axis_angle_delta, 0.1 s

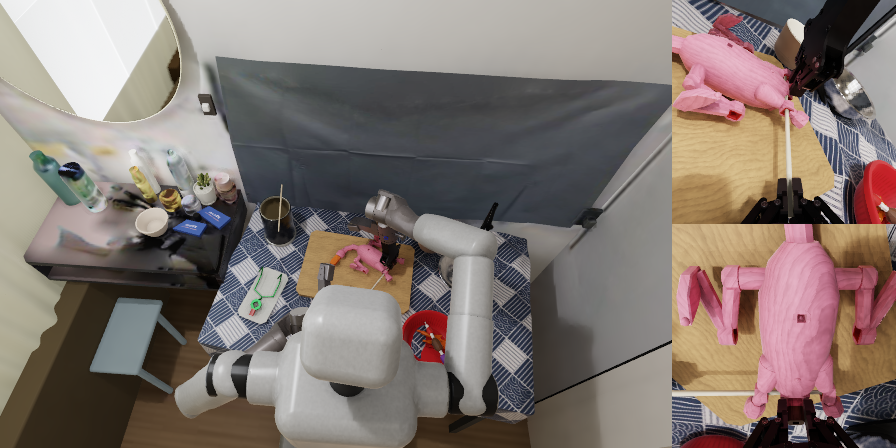R 460 -133 75, -14 -21 -97, 83 -55 0, 15. L 353 -53 60, 57 -73 -37, -43 -65 62, 4. Camera -181 10 1243, 56 4 -83, 7 -100 0

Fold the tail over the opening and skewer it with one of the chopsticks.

right position: 0.0 0.0 0.0; rotation: -0.69 -0.67 -0.27 0.1; gripper: 0.0
left position: 0.7 -0.5 0.0; rotation: -0.48 0.08 0.87 0.2; gripper: 0.0
